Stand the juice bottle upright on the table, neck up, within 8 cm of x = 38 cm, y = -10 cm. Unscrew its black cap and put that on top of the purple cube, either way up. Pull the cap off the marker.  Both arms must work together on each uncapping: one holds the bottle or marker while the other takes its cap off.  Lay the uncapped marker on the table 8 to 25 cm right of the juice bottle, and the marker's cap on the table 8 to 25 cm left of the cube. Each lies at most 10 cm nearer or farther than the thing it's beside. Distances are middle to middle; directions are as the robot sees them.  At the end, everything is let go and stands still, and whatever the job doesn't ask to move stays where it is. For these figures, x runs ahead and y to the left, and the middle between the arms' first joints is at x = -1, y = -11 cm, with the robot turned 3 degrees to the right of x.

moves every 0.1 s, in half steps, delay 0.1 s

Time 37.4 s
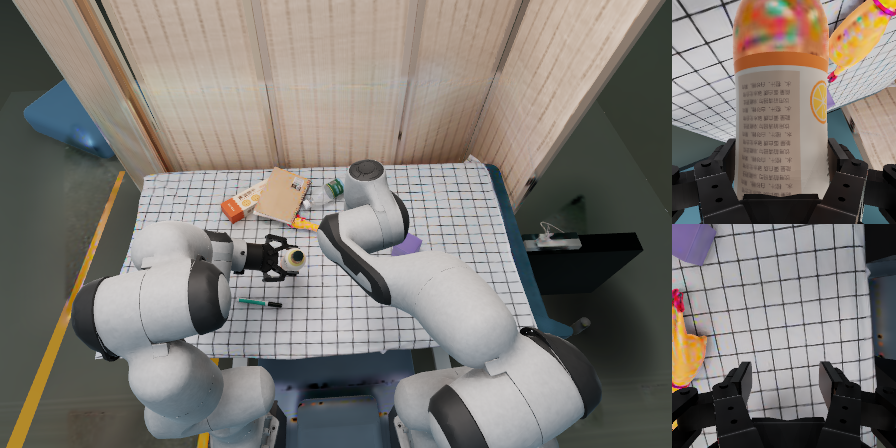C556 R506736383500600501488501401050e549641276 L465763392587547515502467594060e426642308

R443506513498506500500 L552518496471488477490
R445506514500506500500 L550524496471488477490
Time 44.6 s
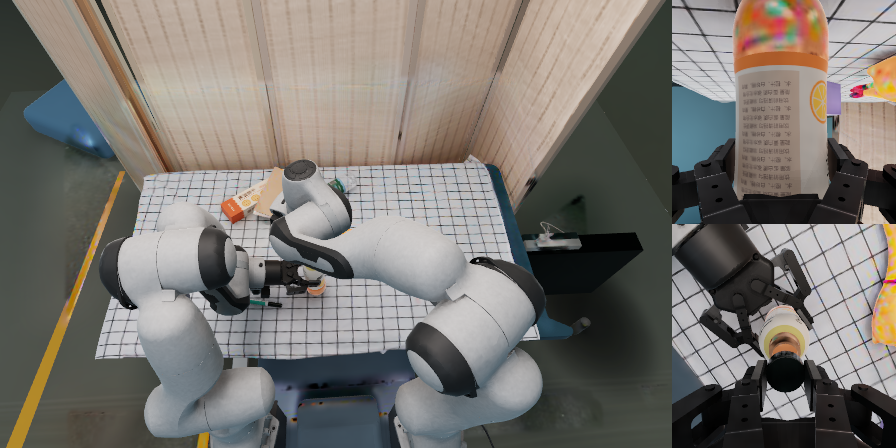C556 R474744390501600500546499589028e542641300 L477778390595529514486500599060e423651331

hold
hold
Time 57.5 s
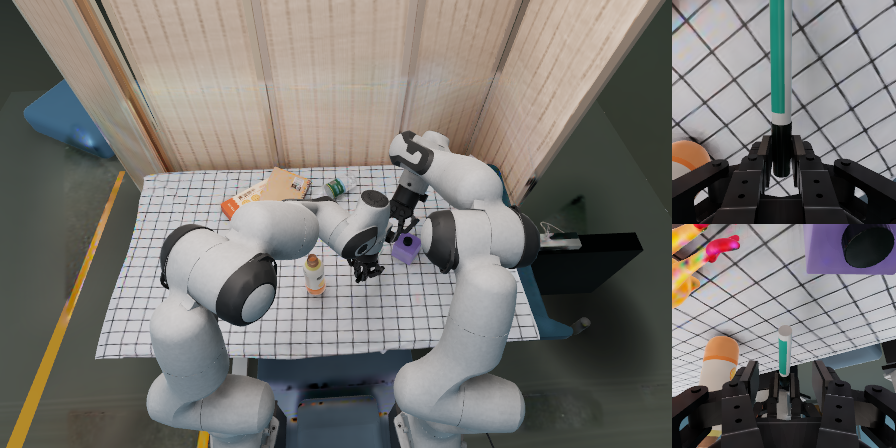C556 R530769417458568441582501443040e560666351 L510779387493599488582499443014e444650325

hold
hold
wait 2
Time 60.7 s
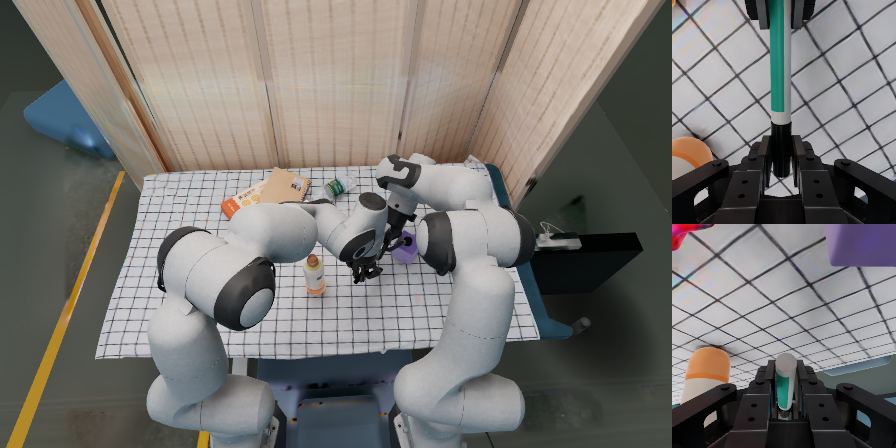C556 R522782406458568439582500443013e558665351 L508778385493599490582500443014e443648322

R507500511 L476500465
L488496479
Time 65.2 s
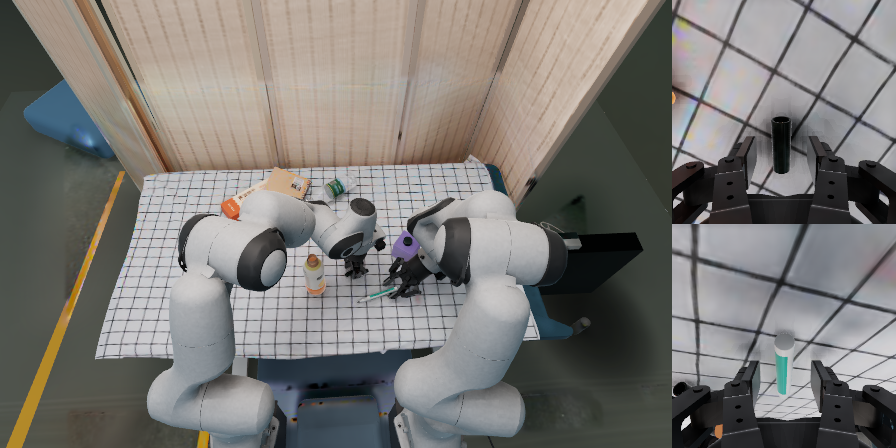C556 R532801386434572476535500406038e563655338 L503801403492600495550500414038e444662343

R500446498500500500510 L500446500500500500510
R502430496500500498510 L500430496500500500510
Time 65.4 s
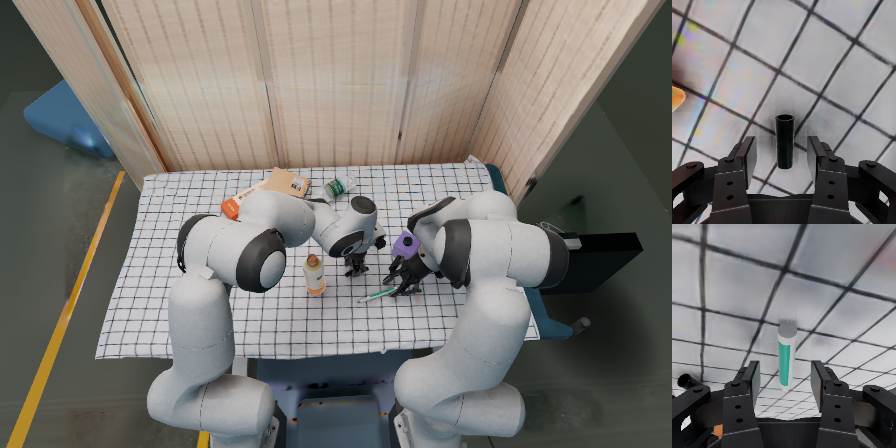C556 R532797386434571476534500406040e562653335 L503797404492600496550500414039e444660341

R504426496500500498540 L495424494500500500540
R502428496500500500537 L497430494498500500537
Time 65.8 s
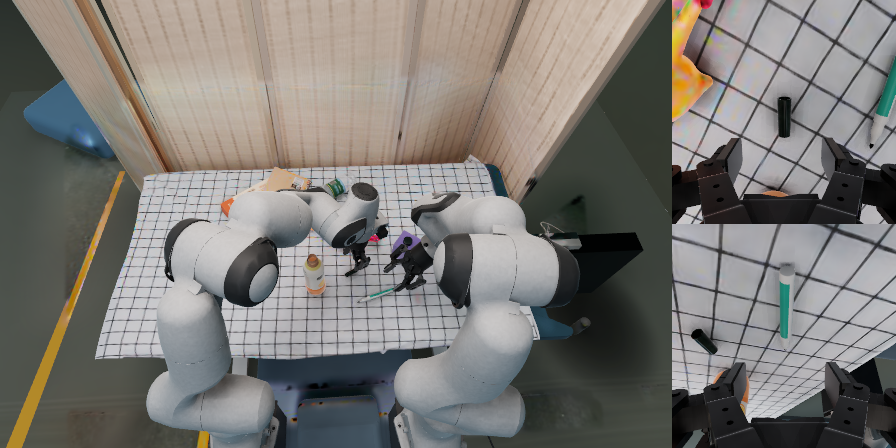C556 R532783386435572476535500406063e560647325 L503783403492600496550501414062e442654333

R502488496500500500518 L500488496498500498518
R502496498500500500510 L500498496498500500510
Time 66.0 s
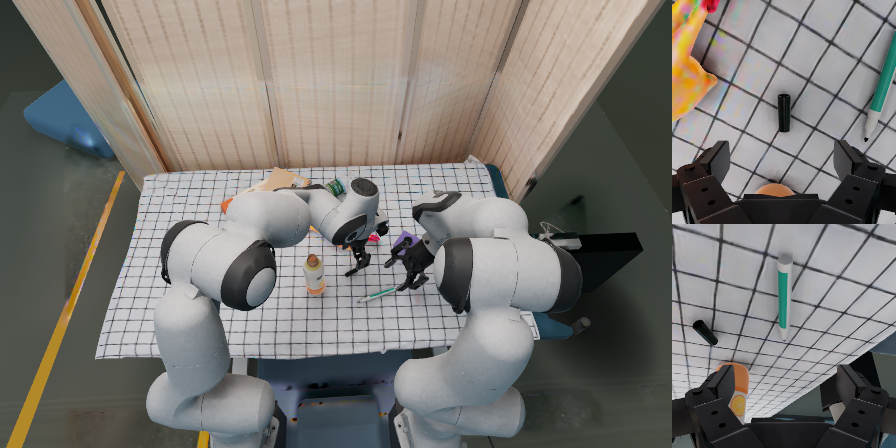C556 R532780386435572476535500406083e559646322 L503780403492600496550500413083e442653331

hold
hold
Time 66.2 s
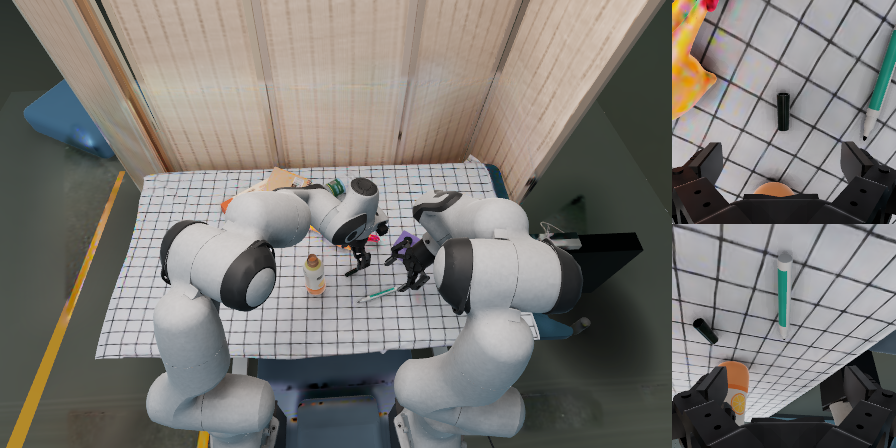C556 R532780386435572476535500406085e559646322 L503780403492600495550500413085e442653331

hold
hold
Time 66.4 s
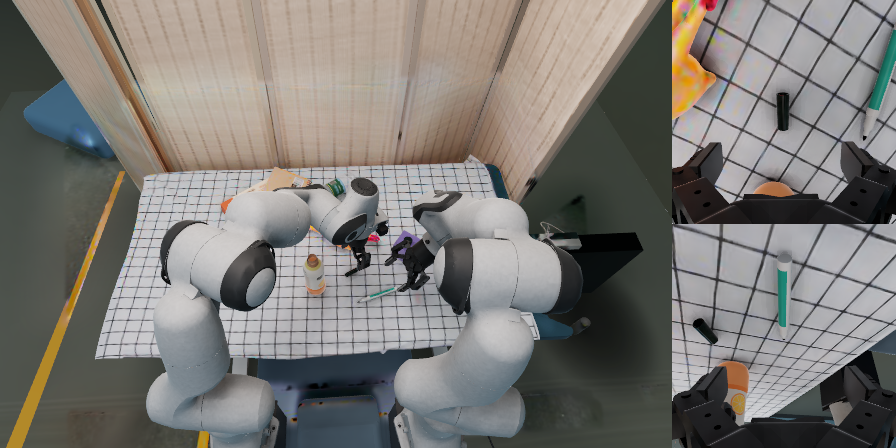C556 R532780386435572476535500406085e559646322 L503780403492600495550500413085e442653331

hold
hold
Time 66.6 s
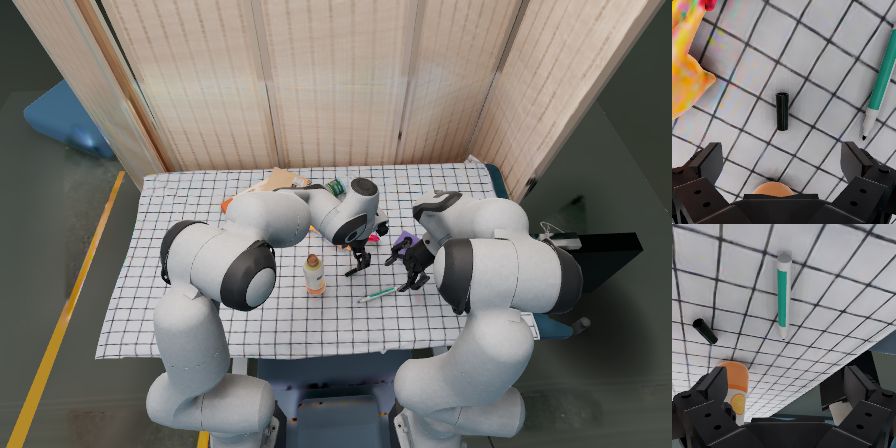C556 R532780386435572476535500406085e559646322 L503780403492600495550500413085e442653331

hold
hold
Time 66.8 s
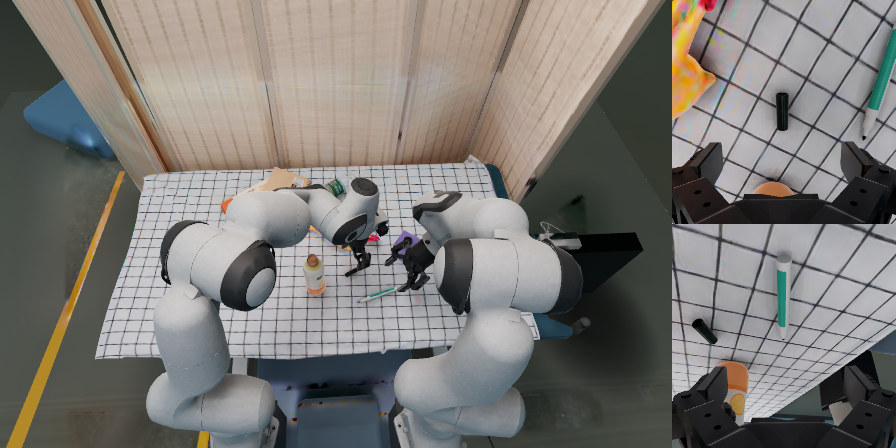C556 R532780386435572476535500406085e559646322 L503780403492600495550500413085e442653331

hold
hold
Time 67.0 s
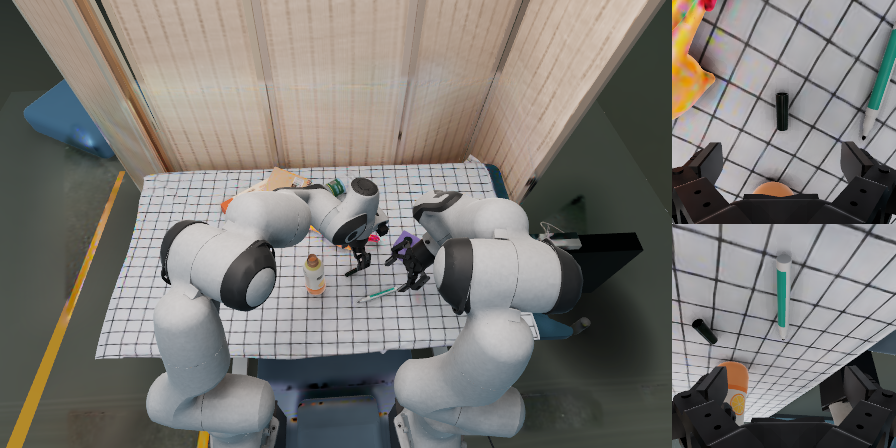C556 R533780386435572476535500406085e559646322 L503780403492600495550500413085e442653331

hold
hold
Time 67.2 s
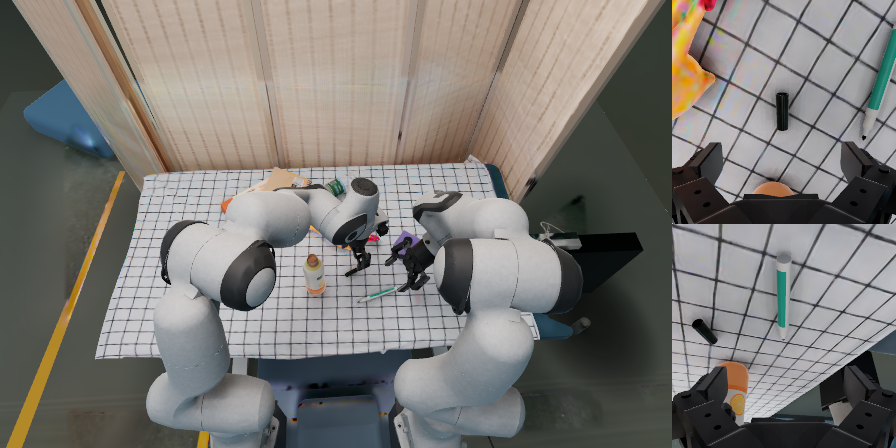C556 R533780386435572476535500406085e559646322 L503780403492600495550500413085e442653331

hold
hold
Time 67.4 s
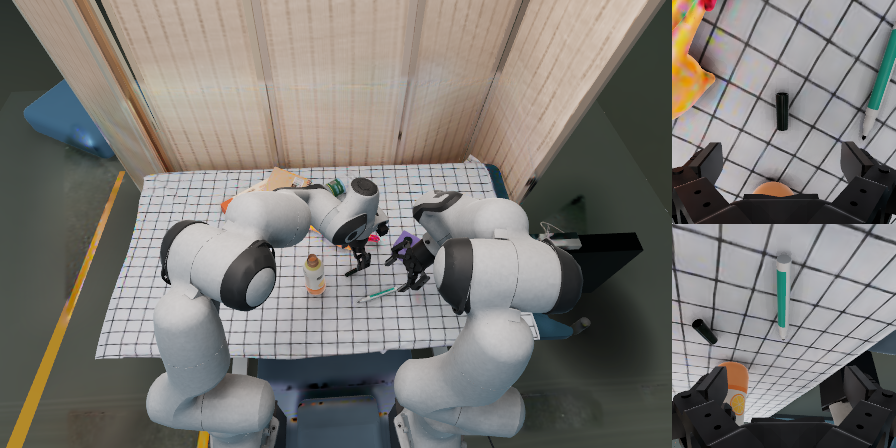C556 R533780386435572476535500406085e559646322 L503780403492600495550500413085e442653331

done
